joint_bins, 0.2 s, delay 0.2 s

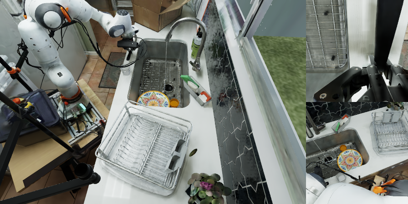R joints 4 2 0 -133 11 142 -50, -49 539 23, -12 11 -99, -71 -70 1, 17. Camera 889 0 849, -44 36 -82, 64 77 -1

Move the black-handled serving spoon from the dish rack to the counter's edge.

128 128 128 128 128 129 128 1
